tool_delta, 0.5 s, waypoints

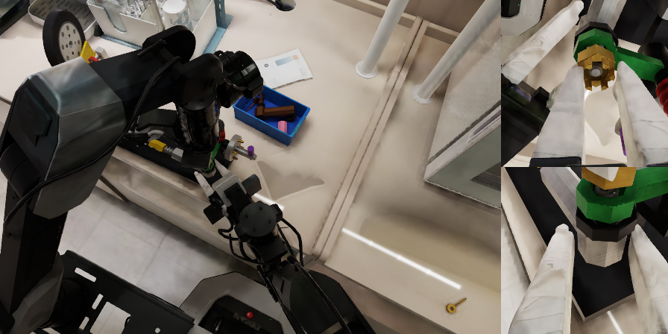R -84 627 258, -58 18 79, 80 -5 60, 32. L -82 563 260, -3 100 0, 11 1 99, 22. Camera 695, 0 92 39, 100 0 0

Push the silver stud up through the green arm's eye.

R500500500500500500468 L501499500495501607478
